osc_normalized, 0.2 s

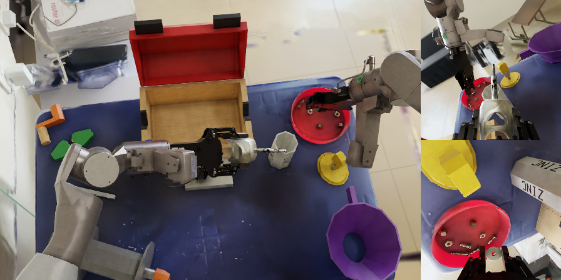R 555 -270 59, 28 35 -90, 11 91 39, 23. L 451 -86 136, 2 -97 -25, -89 9 -45, 48. Camera 153 12 988, 36 -5 -93, -14 -99 0

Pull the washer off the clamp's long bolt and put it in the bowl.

[0.002, -0.010, -0.057, 0.000, 0.000, 0.000, 0.66, 0.000, 0.000, 0.000, 0.000, 0.000, 0.000, 0.17]
